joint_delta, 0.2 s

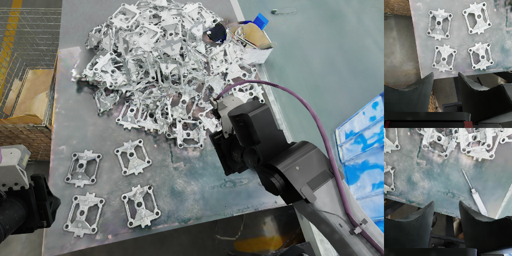R joints 17 74 74 -54 3 3, 292 -144 215, 58 14 -80, 23 -97 0, 45. L joints 17 71 80 -64 16 21, 279 278 249, 62 -10 -78, -17 -99 0, 46. Camera 124 -4 763, 43 -11 -90, -25 -97 0

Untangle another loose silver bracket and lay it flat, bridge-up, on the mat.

R476485498491475471501 L500500500500500500501
